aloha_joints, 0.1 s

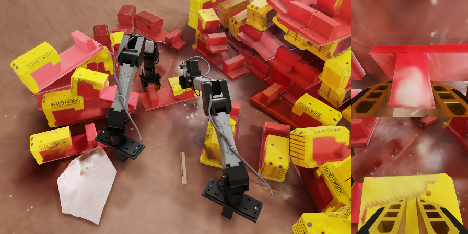R joints 43 154 122 -5 -3 -3, 497 216 123, 54 58 -61, 74 -68 0, 12. L joints 17 141 103 -65 6 -31, 388 359 69, -19 -15 -97, 74 -67 -4, 36. Camera -548 -336 1110, 59 34 -73, 51 -86 0
[0.289, 2.465, 1.801, -1.143, 0.098, -0.539, 0.38, 0.746, 2.695, 2.121, -0.079, -0.055, -0.054, 0.13]

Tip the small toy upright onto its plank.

[0.315, 2.664, 2.084, -1.337, 0.180, -0.459, 0.25, 0.753, 2.793, 2.255, -0.108, -0.049, -0.050, 0.12]
